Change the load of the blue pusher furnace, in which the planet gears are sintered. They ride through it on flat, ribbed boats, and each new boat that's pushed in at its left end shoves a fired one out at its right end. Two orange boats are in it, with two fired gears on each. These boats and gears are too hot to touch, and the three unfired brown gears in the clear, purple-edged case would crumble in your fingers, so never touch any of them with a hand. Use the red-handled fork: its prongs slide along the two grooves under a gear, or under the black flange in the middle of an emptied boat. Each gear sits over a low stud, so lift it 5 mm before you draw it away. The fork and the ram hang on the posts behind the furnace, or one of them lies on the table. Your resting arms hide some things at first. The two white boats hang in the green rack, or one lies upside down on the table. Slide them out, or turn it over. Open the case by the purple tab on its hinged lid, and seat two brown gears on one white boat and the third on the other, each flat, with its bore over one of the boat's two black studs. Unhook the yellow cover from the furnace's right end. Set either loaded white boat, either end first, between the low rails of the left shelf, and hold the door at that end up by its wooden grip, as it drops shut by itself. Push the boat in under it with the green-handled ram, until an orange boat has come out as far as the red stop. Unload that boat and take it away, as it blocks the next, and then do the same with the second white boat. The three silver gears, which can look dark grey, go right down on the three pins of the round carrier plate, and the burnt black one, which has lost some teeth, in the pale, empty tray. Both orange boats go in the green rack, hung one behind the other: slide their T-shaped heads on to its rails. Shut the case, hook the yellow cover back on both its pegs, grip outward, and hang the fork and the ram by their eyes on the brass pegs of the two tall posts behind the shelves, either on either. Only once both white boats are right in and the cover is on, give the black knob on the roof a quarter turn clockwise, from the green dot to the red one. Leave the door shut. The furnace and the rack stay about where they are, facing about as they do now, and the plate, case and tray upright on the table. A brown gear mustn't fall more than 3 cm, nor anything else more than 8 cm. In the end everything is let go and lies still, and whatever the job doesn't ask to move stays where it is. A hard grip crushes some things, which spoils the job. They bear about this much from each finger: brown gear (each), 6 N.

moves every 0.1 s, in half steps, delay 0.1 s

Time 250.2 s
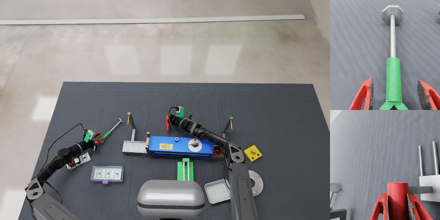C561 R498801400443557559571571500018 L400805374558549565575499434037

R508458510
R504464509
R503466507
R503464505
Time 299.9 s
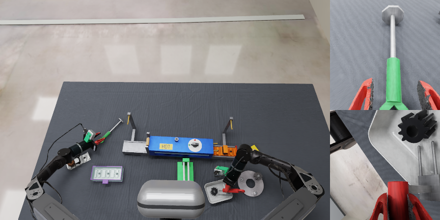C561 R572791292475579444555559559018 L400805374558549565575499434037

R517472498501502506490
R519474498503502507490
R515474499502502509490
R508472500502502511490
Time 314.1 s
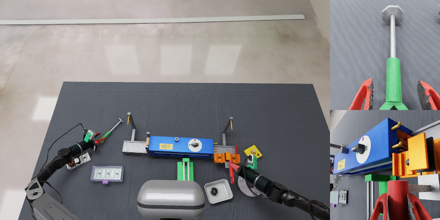C561 R575769320445555563568573495018 L400805374558549565575499434037

R499512471
R502512472
R502512472
R500512473
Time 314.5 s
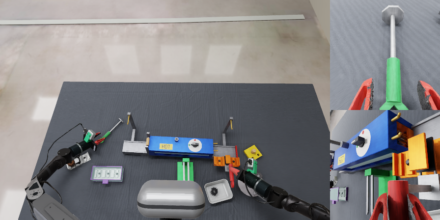C561 R575770315445554564568574495018 L400805374558549565575499434037

R498512473
R498512473
R500512473
R500512473
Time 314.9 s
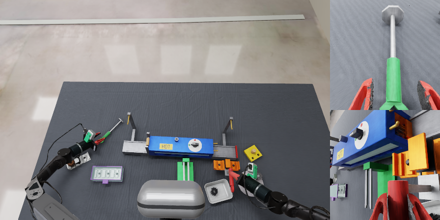C561 R575772310445554564567574495018 L400805374558549565575499434037

R500512475
R500512475
R499512477
R499512477
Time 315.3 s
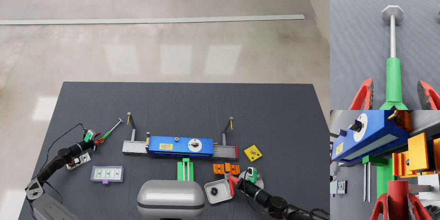C561 R574773306445554563567574496018 L400805374558549565575499434037

R499512477
R499510477
R498512475
R496512474
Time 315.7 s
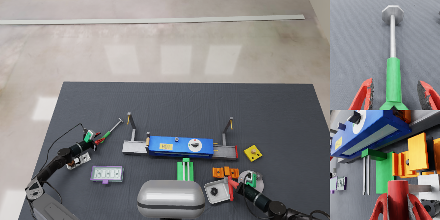C561 R573774302444554563567574496018 L400805374558549565575499434037

R494512474
R493510476
R492510473
R491510475
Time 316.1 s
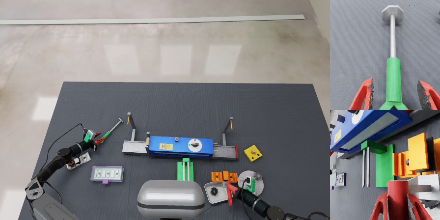C561 R571776297444554563567574496018 L400805374558549565575499434037

R489510477
R489510477500500500490
R488508479
R486508480
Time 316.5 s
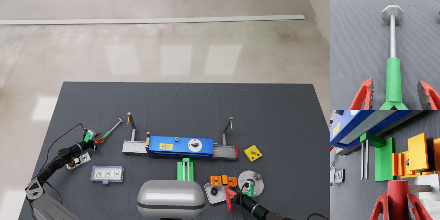C561 R569777292444555562568573496018 L400805374558549565575499434037

R484506480
R486504482
R484504482
R482506481
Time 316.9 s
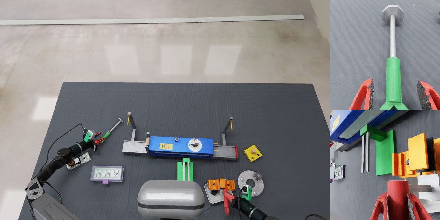C561 R566778288445555562568573496018 L400805374558549565575499434037

R481506483
R479504485
R479502485
R480502487
